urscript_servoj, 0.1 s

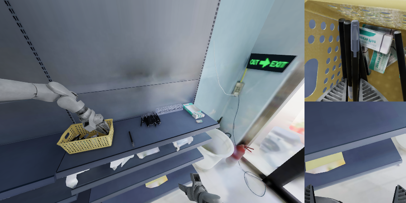R joints -86 0 -1 -113 0 -47 -1, 331 -227 -267, 49 -1 -87, 1 -100 1, 119. L joints -66 63 147 -72 25 -53 -15, 545 367 48, 19 -31 -93, -38 85 -36, 16. Base. Camera 57 27 593, 86 0 -50, 0 -100 0
servoj([-1.5067, -0.0016, -0.0130, -1.9695, -0.0072, -0.8200, -0.0117]) # right
rq_move(2) # right
servoj([-1.1540, 1.0917, 2.5594, -1.2638, 0.4394, -0.9220, -0.2646]) # left
rq_move(221) # left
set_base([0.000, 0.000, 0.0000])

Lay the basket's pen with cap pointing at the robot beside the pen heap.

servoj([-1.1531, 1.0904, 2.5606, -1.2681, 0.4398, -0.9143, -0.2694]) # left
rq_move(231) # left
set_base([0.000, 0.000, -0.0005])
